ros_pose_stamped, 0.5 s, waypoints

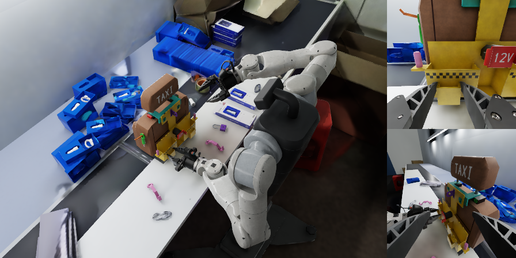R 385 -140 282, 48 81 -33, 86 -51 1, 82. L 426 84 58, 98 -5 -20, -5 -100 0, 42. Camera -124 705 1227, 36 -53 -77, -83 -56 0
right_pose: {position: {x: 0.3851, y: -0.1396, z: 0.2816}, orientation: {x: -0.708, y: -0.406, z: -0.503, w: 0.285}}
right_gripper: {position: 0.0818}
left_pose: {position: {x: 0.4260, y: 0.0835, z: 0.0578}, orientation: {x: 0.773, y: -0.019, z: 0.634, w: 0.016}}
left_gripper: {position: 0.0420}

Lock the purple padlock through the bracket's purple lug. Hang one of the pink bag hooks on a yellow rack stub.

right_pose: {position: {x: 0.3626, y: -0.1588, z: 0.2861}, orientation: {x: -0.774, y: -0.376, z: -0.424, w: 0.283}}
right_gripper: {position: 0.0580}
left_pose: {position: {x: 0.4248, y: 0.0832, z: 0.0565}, orientation: {x: 0.775, y: -0.018, z: 0.631, w: 0.018}}
left_gripper: {position: 0.0565}
